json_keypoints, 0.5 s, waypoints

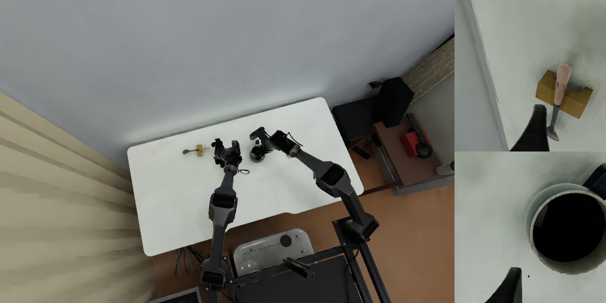R 461 -61 151, 16 7 -98, 34 -94 -1, 100. L 533 168 101, 48 28 -83, -87 6 -49, 60. Camera 134 215 1360, 29 -8 -95, -28 -96 0
{"right": {"points": [441.8, -70.0, 269.0, 440.9, -4.8, 151.7, 481.4, -117.6, 150.0]}, "left": {"points": [475.1, 134.5, 200.7, 498.3, 170.9, 81.7, 568.3, 165.9, 121.0]}}

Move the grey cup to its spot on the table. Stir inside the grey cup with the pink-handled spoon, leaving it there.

{"right": {"points": [445.9, -65.2, 267.6, 444.0, 0.0, 150.4, 485.7, -112.3, 148.5]}, "left": {"points": [478.2, 132.0, 195.9, 501.5, 170.3, 77.6, 571.1, 164.0, 116.2]}}
